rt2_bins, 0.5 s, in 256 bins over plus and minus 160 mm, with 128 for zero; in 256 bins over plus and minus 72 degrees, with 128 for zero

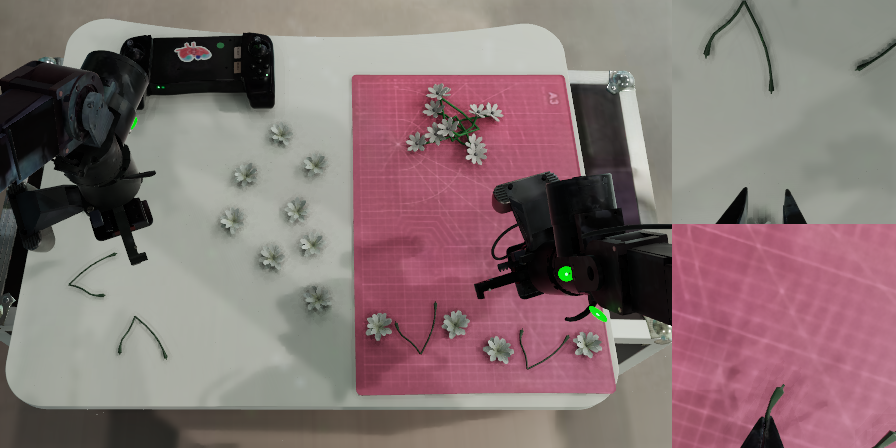R 317 -242 35, 37 11 -92, 29 -96 0, 1. L 360 221 93, 4 9 -100, 93 36 7, 17. Camera 0 -4 845, 42 -2 -91, -2 -100 1

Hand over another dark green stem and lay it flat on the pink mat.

0 128 128 118 128 128 128 255 125 151 105 144 139 137 206
